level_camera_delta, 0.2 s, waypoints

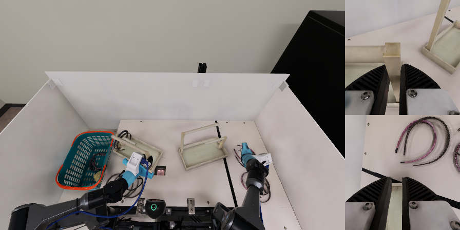R 409 764 339, 26 76 60, 18 57 -80, 14. L -125 724 304, 39 50 77, 89 1 -46, 15. Camera 923, 1 77 64, 100 -1 0

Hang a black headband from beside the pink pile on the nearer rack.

R510514496496503504501 L500500500500500500485
